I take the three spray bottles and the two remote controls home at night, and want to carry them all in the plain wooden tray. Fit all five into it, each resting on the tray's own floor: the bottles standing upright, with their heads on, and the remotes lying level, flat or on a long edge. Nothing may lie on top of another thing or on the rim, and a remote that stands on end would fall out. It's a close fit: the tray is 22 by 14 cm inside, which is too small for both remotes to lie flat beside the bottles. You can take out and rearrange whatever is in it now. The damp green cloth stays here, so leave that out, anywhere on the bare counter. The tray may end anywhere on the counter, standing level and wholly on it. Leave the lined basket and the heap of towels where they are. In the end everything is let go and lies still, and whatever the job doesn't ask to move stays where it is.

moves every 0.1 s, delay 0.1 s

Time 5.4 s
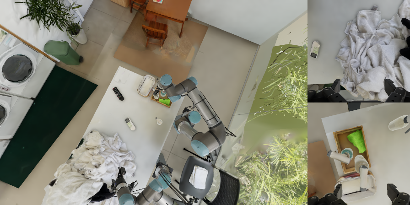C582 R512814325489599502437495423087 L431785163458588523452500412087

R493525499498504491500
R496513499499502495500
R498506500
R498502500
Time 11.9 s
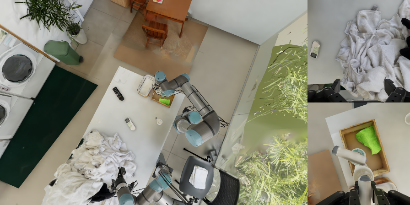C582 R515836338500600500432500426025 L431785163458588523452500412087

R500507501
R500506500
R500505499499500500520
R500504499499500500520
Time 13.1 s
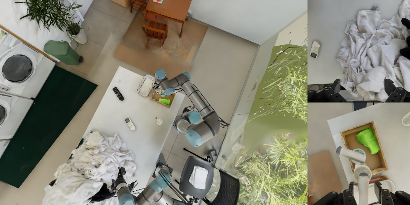C582 R515828338500600499432499427044 L431785163458588523452500412087

R500477500
R500487500
R500493500
R500496500
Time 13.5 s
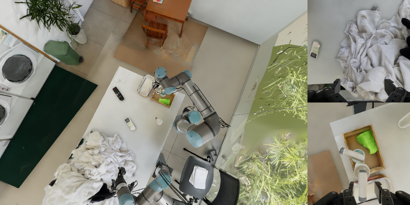C582 R515822338500600499432499427044 L431785163458588523452500412087

R500497500
hold
hold
hold
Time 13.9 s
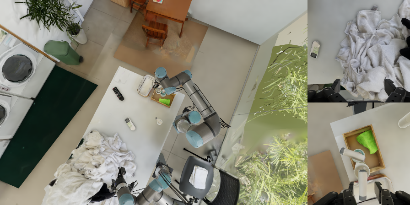C582 R515821338499600500432500427044 L431785163458588523452500412087

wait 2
R505504494499498500500
R517513479499493500500
R534527459499486499500
R548543439500480500500
R557555427500477500500
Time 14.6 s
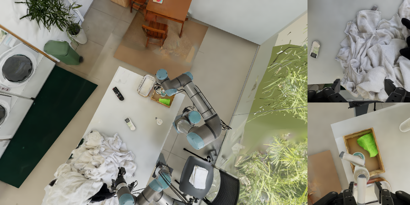C582 R518823334500600500436499423044 L431785163458588523452500412087

R557561426500476500500
R547554438500480500500
R532540457500486500500
R519526474500492500500
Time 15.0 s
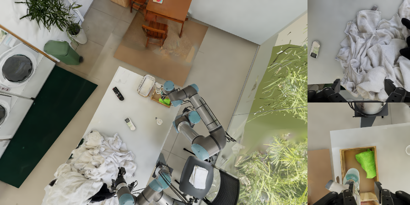C582 R531836317500600500451500413044 L431785163458588523452500412087

R510514486500496500500
R505508494
R503504497
R502502499
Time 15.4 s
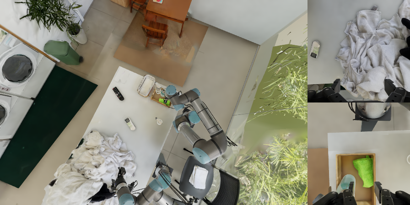C582 R534840312500600500456500410044 L431785163458588523452500412087

hold
hold
R499509502
R497529504
R497556505
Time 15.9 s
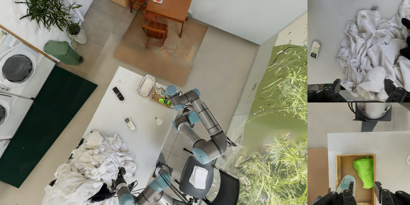C582 R534841312500600500456500410044 L431785163458588523452500412087

R498578503
R500587499
R501576496
R502554495
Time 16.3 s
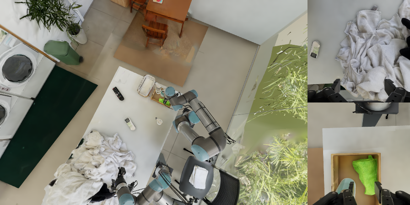C582 R534857313500600500456500410044 L431785163458588523452500412087

R502533496
R501517497
R500508499
R500504500
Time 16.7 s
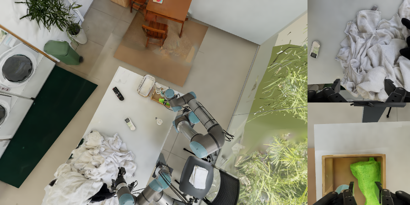C582 R534867312500600500456500410044 L431785163458588523452500412087

hold
hold
hold
hold
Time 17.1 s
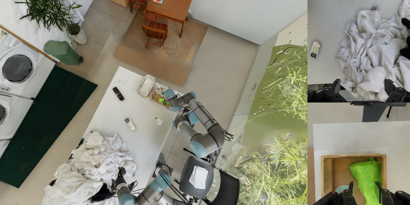C582 R534868312500600500456500410044 L431785163458588523452500412087

hold
R499500500
R499501500
R500502500
R500503500
R500503499
R500504499
R500504499
R500504499
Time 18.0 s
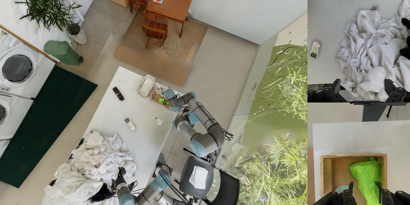C582 R534869312500600500456500410044 L431785163458588523452500412087

R500504499500500500507
R500504499500500500507
R500504499500500500507
R500504499500500500507
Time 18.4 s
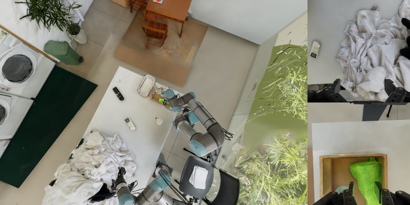C582 R534870312500600500456500410047 L431785163458588523452500412087

R500505499
R500505499
R500505499
R500504499
